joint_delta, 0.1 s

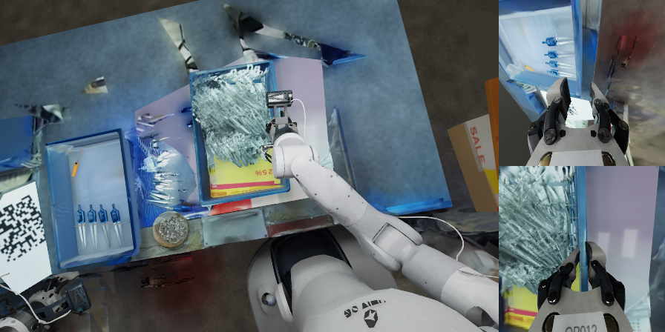R joints -61 -103 62 -73 -97 46 67, 574 -11 63, 66 -8 -74, -24 -96 -11, 5. L joints 120 18 -65 -60 92 -15 55, 314 672 144, 33 -21 -92, -93 11 -36, 36. Camera 347 83 896, 14 4 -99, -32 -94 -9

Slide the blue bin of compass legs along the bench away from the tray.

R496517505478492501503495 L500500500500500500500499
